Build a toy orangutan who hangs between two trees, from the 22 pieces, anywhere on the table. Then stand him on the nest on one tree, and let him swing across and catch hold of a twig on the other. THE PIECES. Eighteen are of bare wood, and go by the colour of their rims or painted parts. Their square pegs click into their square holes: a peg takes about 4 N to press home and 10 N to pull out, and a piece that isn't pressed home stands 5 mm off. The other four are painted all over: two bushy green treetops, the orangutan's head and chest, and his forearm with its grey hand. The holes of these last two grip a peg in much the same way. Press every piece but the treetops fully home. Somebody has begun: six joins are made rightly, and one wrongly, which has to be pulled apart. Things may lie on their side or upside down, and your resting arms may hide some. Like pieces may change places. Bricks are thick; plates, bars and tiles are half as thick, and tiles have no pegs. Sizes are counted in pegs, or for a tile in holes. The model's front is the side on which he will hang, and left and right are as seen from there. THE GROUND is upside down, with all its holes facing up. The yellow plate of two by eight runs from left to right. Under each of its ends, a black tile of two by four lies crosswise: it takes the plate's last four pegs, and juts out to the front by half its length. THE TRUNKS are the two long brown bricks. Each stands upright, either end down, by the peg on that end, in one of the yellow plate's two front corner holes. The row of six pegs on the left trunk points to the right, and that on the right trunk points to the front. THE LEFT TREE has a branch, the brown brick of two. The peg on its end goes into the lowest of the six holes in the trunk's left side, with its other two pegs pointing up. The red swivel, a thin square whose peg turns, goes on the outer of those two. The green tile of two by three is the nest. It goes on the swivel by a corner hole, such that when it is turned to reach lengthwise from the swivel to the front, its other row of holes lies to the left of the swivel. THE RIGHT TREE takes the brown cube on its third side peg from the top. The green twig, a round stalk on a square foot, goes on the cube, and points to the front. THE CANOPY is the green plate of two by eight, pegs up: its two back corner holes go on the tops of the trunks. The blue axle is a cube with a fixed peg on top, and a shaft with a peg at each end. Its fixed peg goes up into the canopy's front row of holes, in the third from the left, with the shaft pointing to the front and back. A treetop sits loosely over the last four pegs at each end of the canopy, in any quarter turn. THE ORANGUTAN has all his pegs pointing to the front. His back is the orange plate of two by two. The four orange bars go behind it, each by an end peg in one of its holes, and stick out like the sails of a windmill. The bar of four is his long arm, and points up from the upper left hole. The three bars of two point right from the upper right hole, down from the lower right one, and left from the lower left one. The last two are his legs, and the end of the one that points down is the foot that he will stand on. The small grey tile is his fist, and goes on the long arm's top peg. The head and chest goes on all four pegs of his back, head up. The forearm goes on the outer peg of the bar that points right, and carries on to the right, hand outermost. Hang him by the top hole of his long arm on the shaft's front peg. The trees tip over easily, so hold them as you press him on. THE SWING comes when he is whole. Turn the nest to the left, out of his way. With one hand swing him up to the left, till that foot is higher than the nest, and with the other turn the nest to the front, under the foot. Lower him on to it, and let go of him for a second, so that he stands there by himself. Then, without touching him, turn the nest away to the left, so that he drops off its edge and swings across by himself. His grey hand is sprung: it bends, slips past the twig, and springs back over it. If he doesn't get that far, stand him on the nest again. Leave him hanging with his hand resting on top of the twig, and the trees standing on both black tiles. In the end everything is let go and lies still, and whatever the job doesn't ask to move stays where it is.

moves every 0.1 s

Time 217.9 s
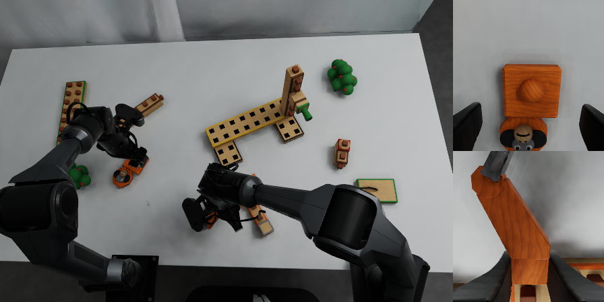C568 R484708291501600500456500590027 L418704326500600500588500453079

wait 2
R501501500
R502502500
R502504500
R503505500
R503506499
R504507499
R504508499
R504508499
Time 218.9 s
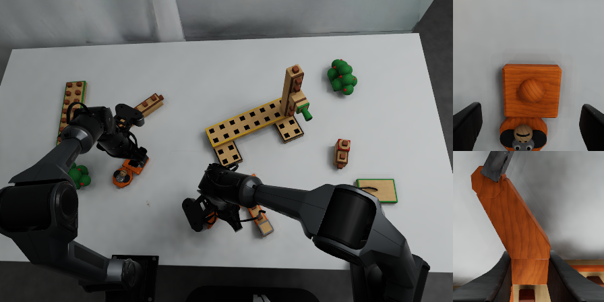C568 R484709291500600500456500590027 L418704326500600500588500453079

R503507500
R503507499
R502507500
R502507500
R502507500
R502507500
R502507500
R502507500
R501507500
R501506500
R501506499
R501506499
R501506500
R501506500
R501506500
R501506499
R501506499
R501506500
R502506499
R502506499
R502506498
R503506498
R503506498
R504506498
R504506498
R504506498
R504506498
R504506498
R504506498
R504506498
R504506498
R504506498
R504506498
R504506498
R504506498
R504506498
R504506498
R504504498
R504501498500499499490
R504499497500498498490
R504497497500497498490
R504497497500497498490
R504498497
R504498497
R504498498
R504498498
R504497498
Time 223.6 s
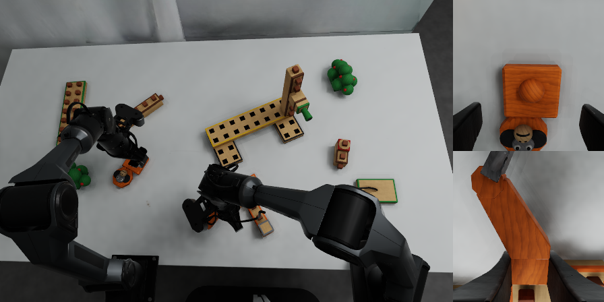C568 R484709291500600501454499589027 L418704326500600500588500453079

R503498498
R502497498
R501497499
R500497499
R500497500
R500497500
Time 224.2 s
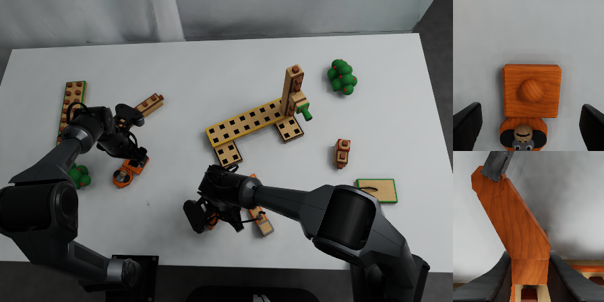C568 R485709290502600501453500588027 L418704326500600500588500453079

R500498500
R500498500
R499498500
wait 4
R499500501
R499502501
R499503501
R499504501
R499505501
R499506501
R499507501
R498508501
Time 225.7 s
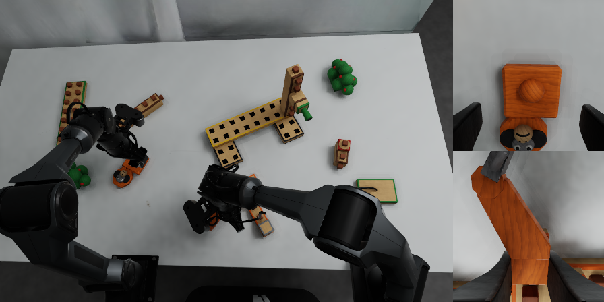C568 R485709290502600501453500588027 L418704326500600500588500453079

R498508501
R499507501
R499506501
R499506501
R499506501
R499506500
R500506500
R500505500
R499505500
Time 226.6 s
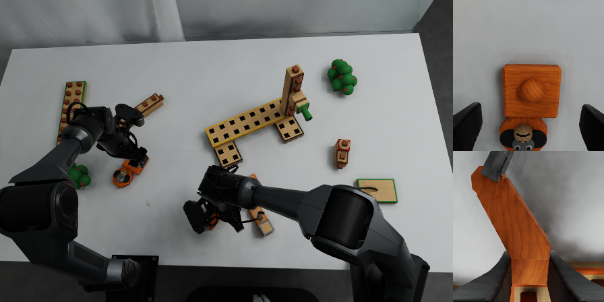C568 R485711291502600501453500588027 L418704326500600500588500453079

R499502500
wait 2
R500502500
R500505499
R507517496498500496490
R514529492496500492490
R514525492496500493490
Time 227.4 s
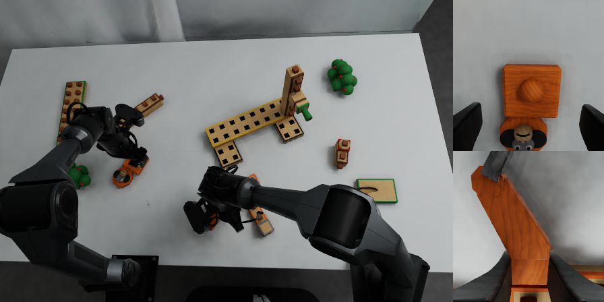C568 R485712291502600501453501588027 L418704326500600500588500453079

R521535489495500490490
R529547485493500486490
R529546485493500486490
R525539487494500488490
R525538487494500488490
R525538487494500488490
R515523492497500493490
R505509497499500498490
R501501500500500500490
R499498500501500501490
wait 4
R500501499500500500522 L500509500
R500501499500500500522 L500516501
R500501499500499500517 L500521500
R501498499 L500516499
R501497500 L500513499
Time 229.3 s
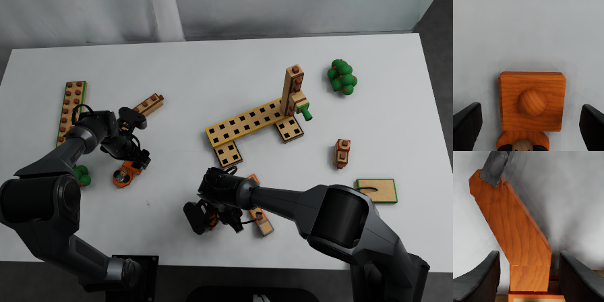C568 R484713290502600501453500588048 L418710326500600500588499452079

R501497500 L499511499
R501497500 L499511499
R501498500 L499511499
R500498500 L499511499
R500498501 L499511498
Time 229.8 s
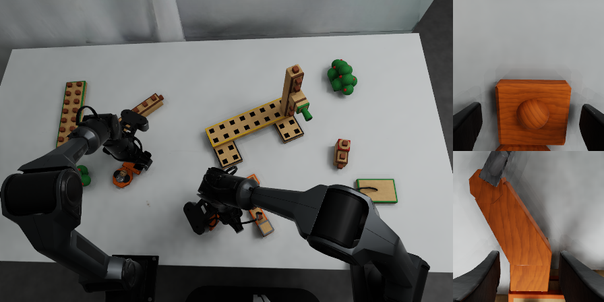C568 R484713290502600501453500588048 L418714327501600500588499452079

R500498501 L499510498
L499507498
L499504498
L499502498
L499502498
L499502498
L499502498
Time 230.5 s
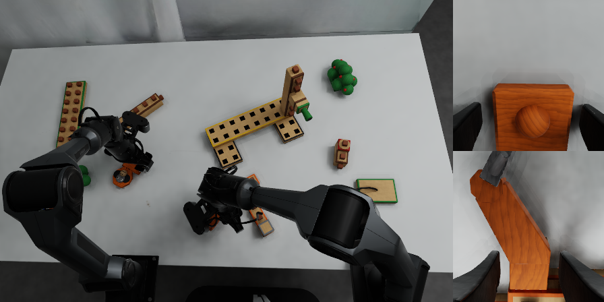C568 R484712290502600501452500588048 L419716326501600500588499453079

L499501498
hold
hold
L500500500501501501460
L500500500501501501460
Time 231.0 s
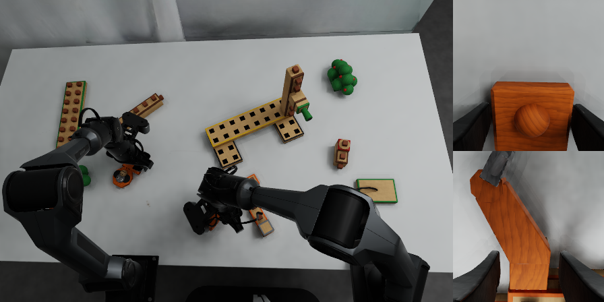C568 R484712290502600501452500588048 L418716326500600500588499453062

L500500500500500500460
L500499500500500500460
L501499500500501500460
L501499500500501500460
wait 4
R500486500500501501500
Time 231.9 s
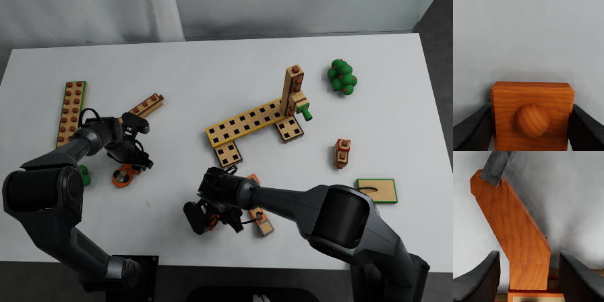C568 R484712290502600501452500588048 L418716326500600500588500453058

R499472499
R497469499497506506500
R494471500495511511500
R493483502493516515500
R494494504493519515500
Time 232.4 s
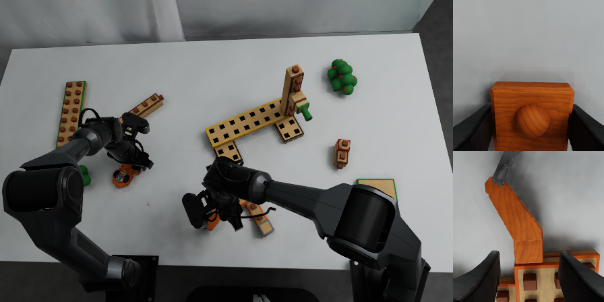C568 R484702290491600497461500592048 L418716326500600500588500453058

R494501506494520515500
R494502508494521515500
R495500511495522516500
R496498513496522515500
R497497515497523515505
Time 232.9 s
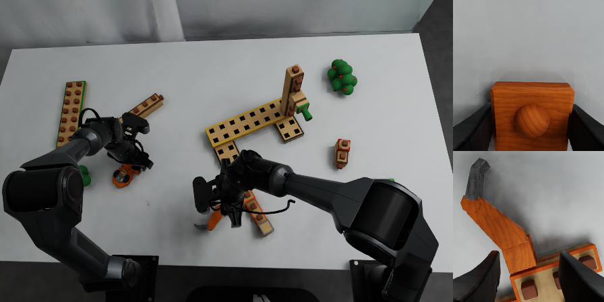C568 R483702293472596495487501599049 L418716326500600500588500453058

R499497517498523514505
R501497520498524513500
R503497522498524513500
R506496523499525512500
R509496524499525512500
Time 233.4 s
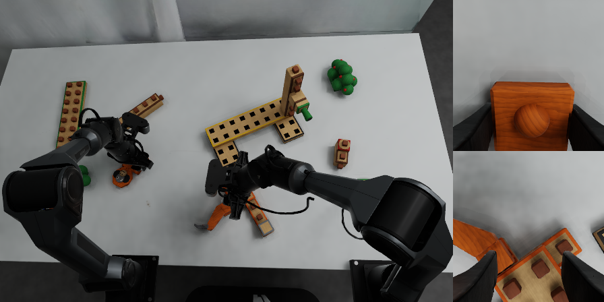C568 R485702300457590505518503598052 L418716326500600500588500453058

R512496525500525511500 L503488501500498500490
R514497526500525510500 L506476502
R515497525501524509500 L519473504500493499490
R515497524501522508500 L532476506500488499490
R514497521501519506500 L537481505500486499490
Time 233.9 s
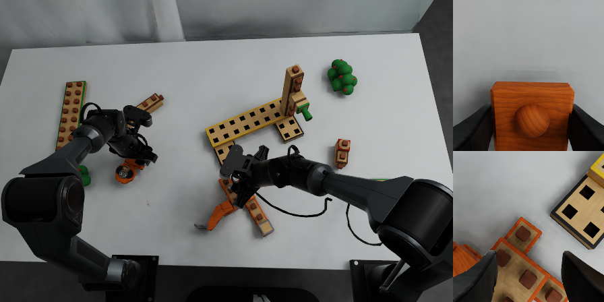C568 R492701308450585520545506589052 L424708327500600500591500459058

R516498520501518506500 L541487503500484499490
R518498520501519505500 L543490502500484498490
R519499520501518505500 L542492502500484498490
R520498519502518505500 L543493500500483498490
R522499519502518504500 L544494497500483499490
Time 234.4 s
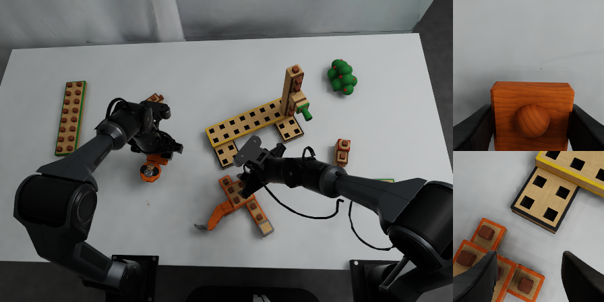C568 R499701314452582532564508576052 L441704327501600501598500478058

R523499519503518504500 L544496495499483499490
R525499518503518503500 L544496492499483499490
R526499518503519503500 L543497490499483499490
R527499517502519503500 L542498488498484499490
R529499516502519503500 L542498486498484499490
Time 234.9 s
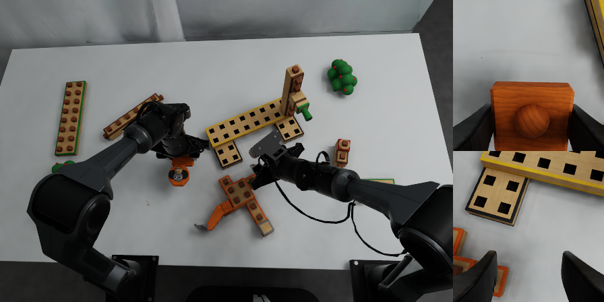C568 R509701319458579544579508561052 L458701323501600502600499499058

R530499515502519503500 L542497484498483499490
R531500515503519502500 L541498483498483499490
R532500514503519501500 L540498480498483500490
R534500513503519501500 L540498478498484500490
R535500511503518501500 L538498477498484500490
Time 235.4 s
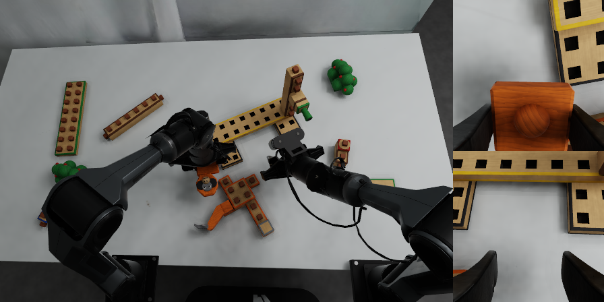C568 R521701323468577555591508540052 L474699316501600502598498520058

R537500510503518500500 L537498476498484500490
R537500508503518500500 L536498473498484500490
R537500507503518500500 L535498473498484500490
R540501506504519499500 L533508472498485501490
R543501504504520499500 L530517472498485501490
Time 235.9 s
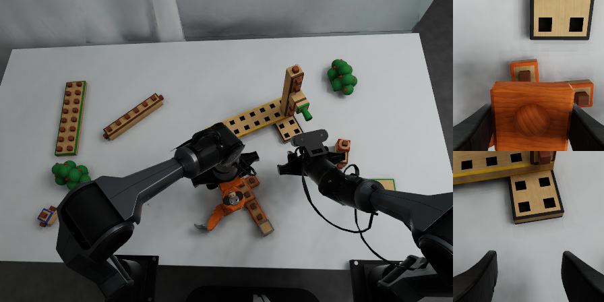C568 R535701324483575564598506520052 L488698305501600501592499539058

R540500504503518499500 L525521475498487501490
R542500501503519499500 L517516485499492500490
R542500500503519498500 L509510493499496500490
R541500498503518498500 L503507497
R528499500503513499500 L502506498
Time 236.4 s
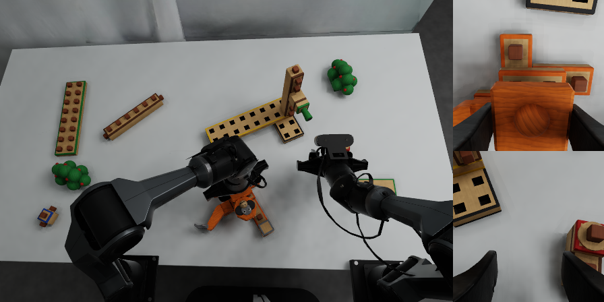C568 R550702324499573568600503498052 L492702301501600501589499546058

R523501501502510499500 L502506498
R521503502502509499500 L502505498
R522504503502509498500 L502504498
R520504503502508498500 L502502499
R517504502502507498500
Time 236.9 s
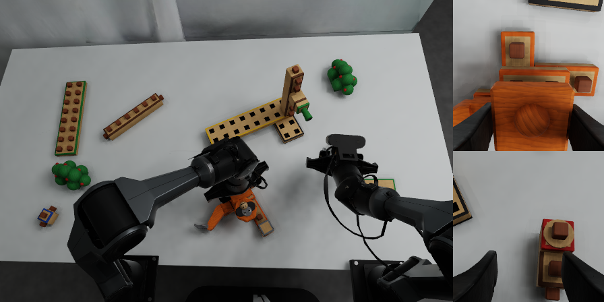C568 R557702324507572569599502488052 L492703300500600500588500547058

R515505501501506498500
R514505501501505498500
R514505501501505498500
R513505501501505498500
R511504501500504498500
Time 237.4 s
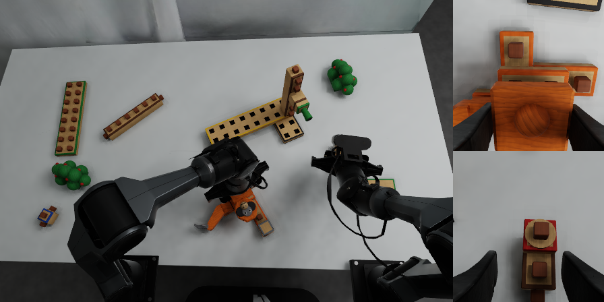C568 R561703324511571569598502482052 L493703300500600500588500547058

R508503501500503498500
R506503501
R506503501
R505503501
R505502501
R504501501
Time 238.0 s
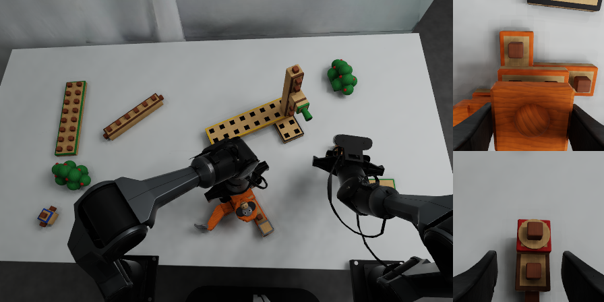C568 R562703324513571569598500481052 L493703300500600500588500547058

R503501500
hold
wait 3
L500503499
L500505498
L500505498
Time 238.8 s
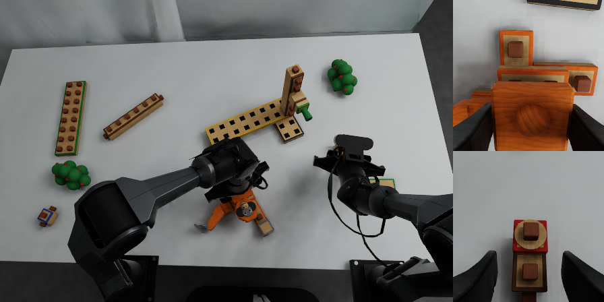C568 R563704324514571569598500480052 L493703300500600500588500547058

L499504498
L498503498
L497503498
L497503498
L497503498
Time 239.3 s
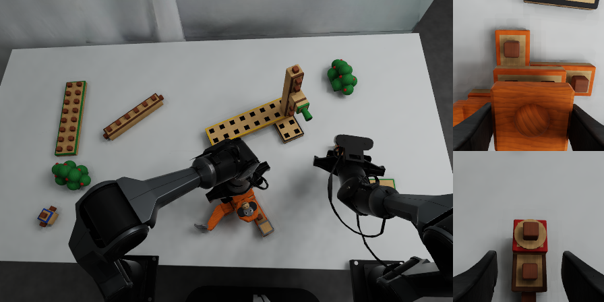C568 R563704324514571569598500480052 L493704300501600501588499547058

L498502498
L498501499
L499501499
hold
hold
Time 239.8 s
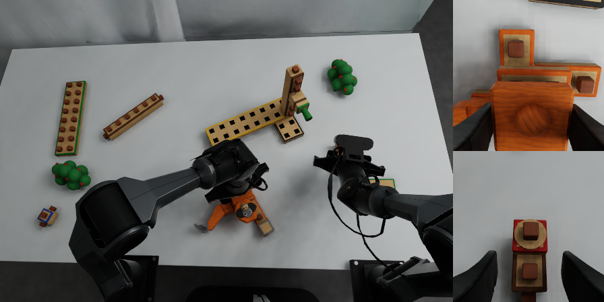C568 R563704324514571569598500480052 L493705299500600500588500547058

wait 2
L500501499
L499502499
L499503499
L500504500
L501504500
L500504500
L500505500
L500506500
L501506500
L501507501
L501507501
L502507501
L502507501
L502507501
L502507501
L502507501
L502507501
L502507501
L502507501
L502507501
L502507501
L502507501
L502507501
L502507501
L502507501
L502502502
L502498501
L501497502
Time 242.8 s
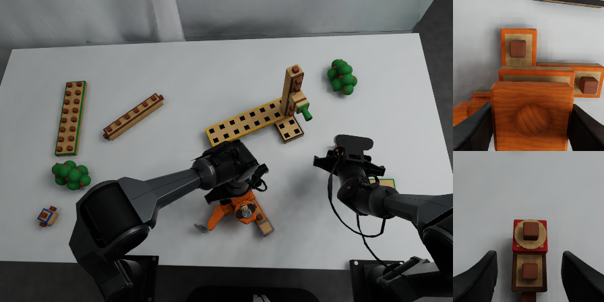C568 R563704324514571569598500480052 L492705299500600500588500547058

L501497503
L501497503
L501496503
L500496502
L500496502
L500496502
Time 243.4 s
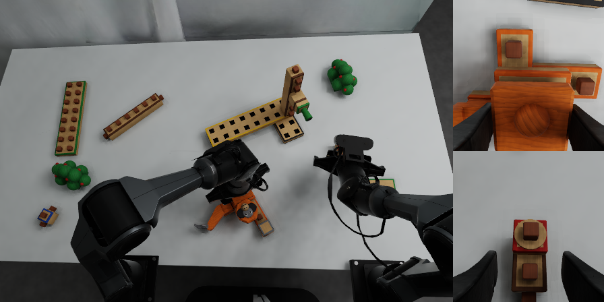C568 R563704324514571569598500480052 L493706300500600500588500547058

L500496502
L499497500
L499498500
hold
hold
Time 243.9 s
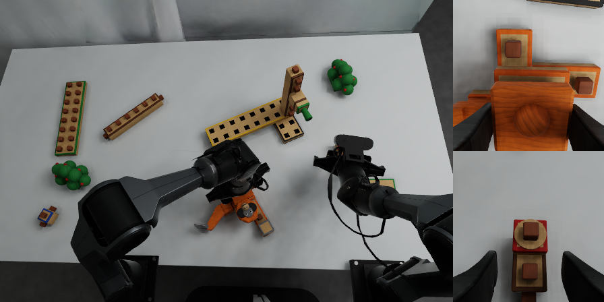C568 R563704324514571569598500480052 L493705300500600500588500547058

hold
L500499501
L500500500
L500502500
L500503500
L500504500
L500505500
L500506500
L500507500
L499507500
L499507499
L499507499
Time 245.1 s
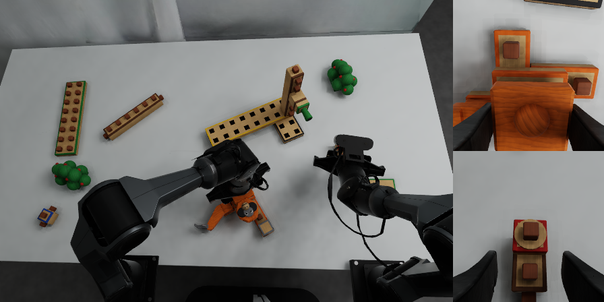C568 R563704324514571569598500480052 L493705300500600500588499547058

L499507499
L499506499
L499506499
L498506499
L499505499
L500503500
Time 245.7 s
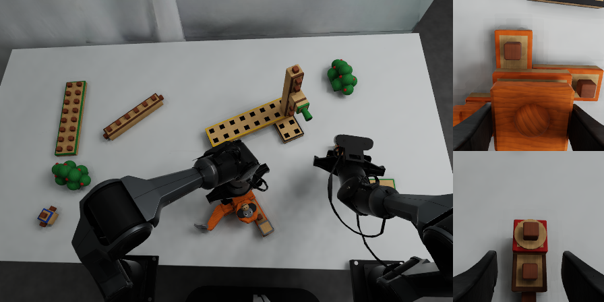C568 R563704324514571569598500480052 L493707300500600500588500547058

L500501500
hold
L500504500
L500506500
L493518494497500504490
L487531489494500507490
L487529489495500507490
L481535485493500509490
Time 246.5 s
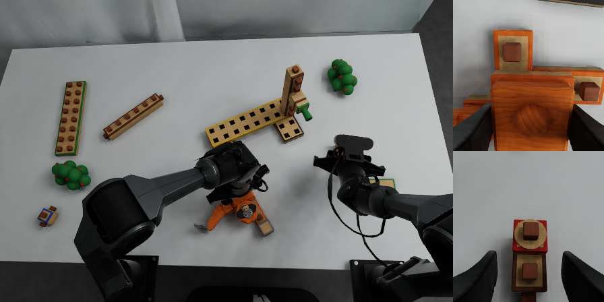C568 R563704324514571569598500480052 L493708300499600500588501547058

L475546479490499512490
L476543480490500512490
L478539481491499511490
L478539481491499511490
L478538481491499511490
L486524489495500506490
L495510496498500502490
L499501499500500500490
L502497502501500499490
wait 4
R501506507 L500500500500500500522
R502511512 L500500500500500500522
R502512516 L500500500500500500518
R499505515
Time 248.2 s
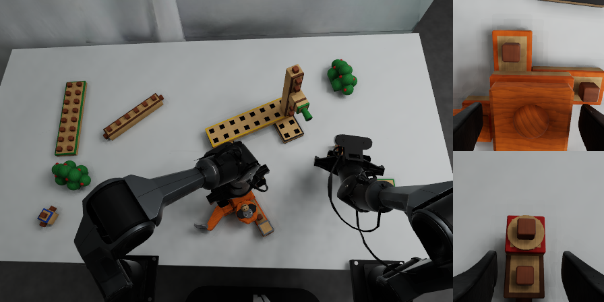C568 R564708326515572567598498480052 L493708300500600500588500547078

R498502515503500501500
R499502514503500501500
R500503514
R499502513
R499501513
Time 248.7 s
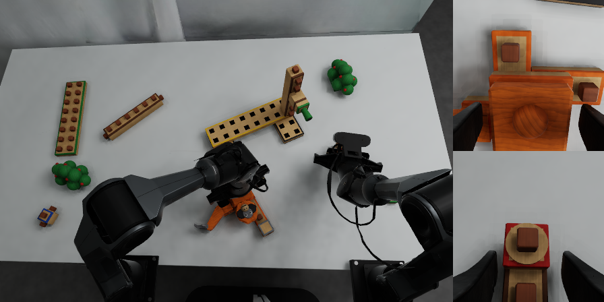C568 R565711328514572568598499481052 L493708300500600500588500547078

R499501513
R499501513
R499499511
R498497509
R498496507
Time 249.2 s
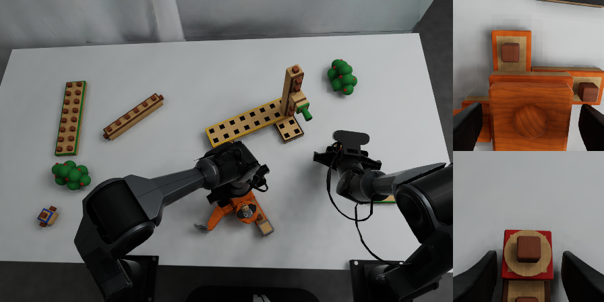C568 R565713330514572568598499481052 L493708300500600500588500547078

R498496507
R498496507
R498496507
R499496505
R500498503
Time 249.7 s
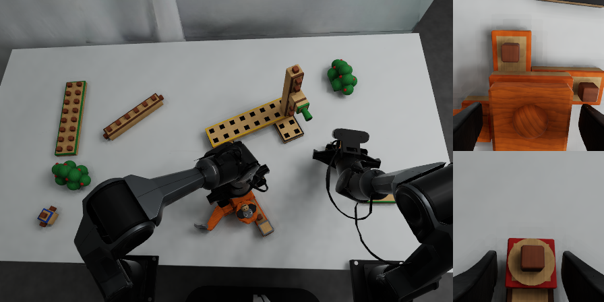C568 R564712332514571569598500480052 L493708300500600500588500547078

hold
hold
hold
R500500500500500500460
R500500500500500500460
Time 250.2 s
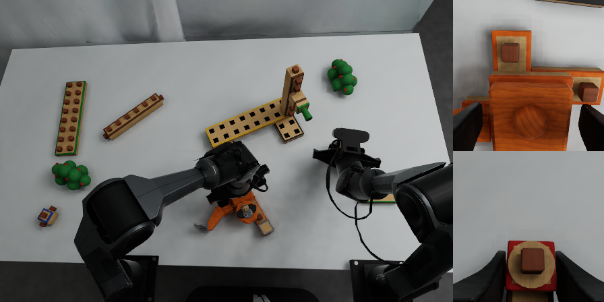C568 R565712332514571569598500480034 L493708300500600500588500547078

R500500500500500500462
R500500500500500500470
R500500500500500500470
R500500500500500500470
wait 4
R497486499500499500490 L499486501
R494472499499498501490 L499472502500499500500
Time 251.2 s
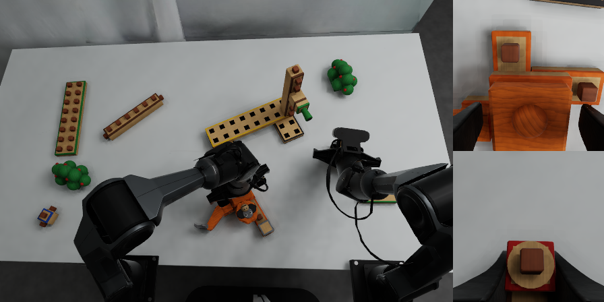C568 R564710332514571569598500481031 L493707300500600500588500547078

R480471496497490502490 L492468512498492498500
R467477493496484504490 L485470520496486497500
R468488492496484504490 L485480518496487498500
R463492489495482504490 L482490520496486497500
R459493486495479503490 L479496523495483496500
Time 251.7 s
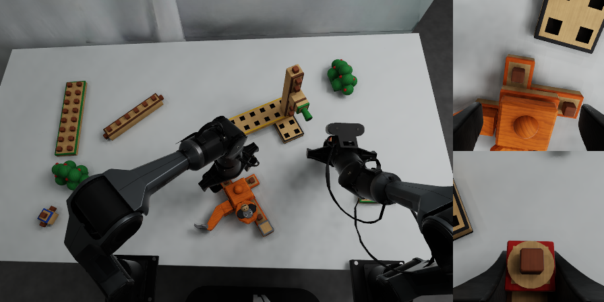C568 R555703330499574567600505496031 L488699309504600497579499562078

R466494489497482502490 L484497518496487496500
R464494488497480502490 L482498520496486496500
R460494486496479502490 L479501522496484496500
R467494489496483502490 L484501517496487496500
R464494494498484501490 L483502516496487497475
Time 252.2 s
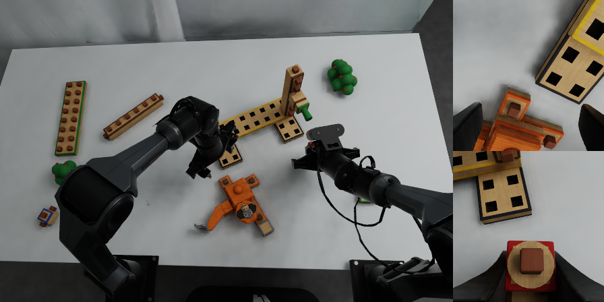C568 R542702327482577561598508519031 L480699318511599494563498578073

R460494499499483500490 L484502516497488496475
R454494502500482500490 L482503518497486496487
R452497501499482499490 L480503519497486496500
R451498500499482499490 L480503520497486495500
R451498500499482499490 L480502519497486495500
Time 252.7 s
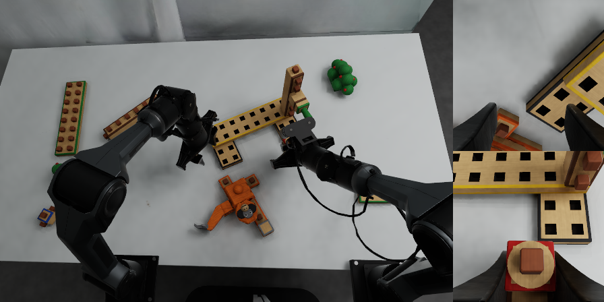C568 R524700330469577556591508541031 L471700326517598493546498589054

R464499498499487500490 L486502514498490496500
R464499496499487500490 L483502515499489496500
R460499495499486500490 L478502518499486495500
R460499495500486500490 L478502518499486495500
R458499493500485500490 L477502517498486495500
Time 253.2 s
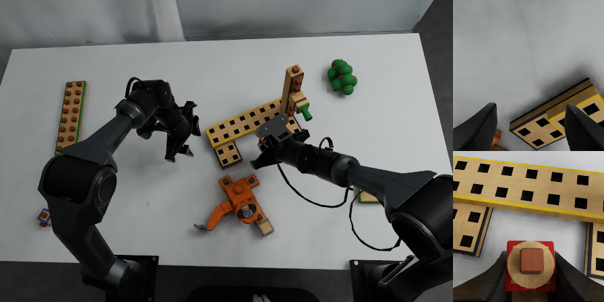C568 R510699331460576550583508555031 L462700333524597495528498596054

R456499491500484500490 L478502516499487495500
R453499489500483499490 L477501517499487495500
R464499490500486499490 L483501513499490497500
R464500488500486500490 L482501512499490496500
R461500486500486500490 L479501512499489496500
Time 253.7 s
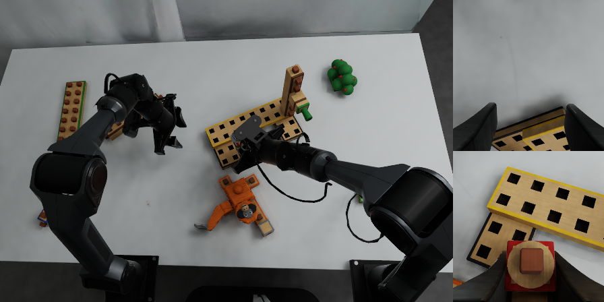C568 R495700329451576543572507569031 L453701339529596499512498599054

R454499484501484500490 L475501513499487495500
R464499486500487501490 L481501510500490496500
R465499484500487500490 L480501510500490496500
R462499482501486500490 L477501511500489496500
R456499479500485501490 L473502512500487495500
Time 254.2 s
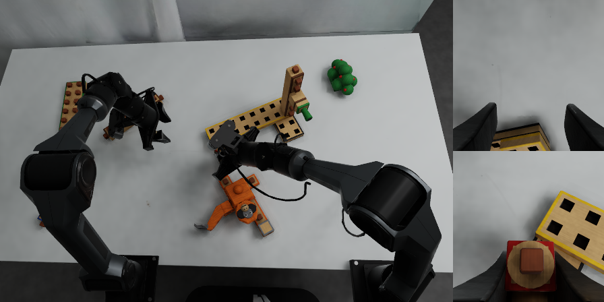C568 R479700326444575536559506580031 L442701344534594504494498600054

R465499481500487501490 L479501510500490496500
R466499479500486500490 L479501509500490496500
R464499477501486501490 L476501509500489496500
R459499474501484501490 L472500510501487495500
R468499477501486500490 L477500508501490496500
